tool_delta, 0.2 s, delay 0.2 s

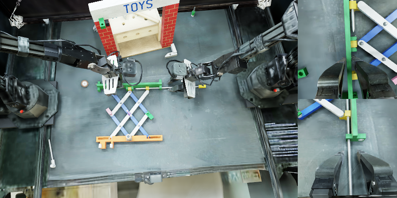R 77 799 326, -72 70 -2, -3 -1 100, 24. L -121 783 328, 34 94 1, 3 0 -100, 9. Camera 818, -1 95 32, 100 1 0

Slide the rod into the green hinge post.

R464500452500500500501 L500500500500500500491
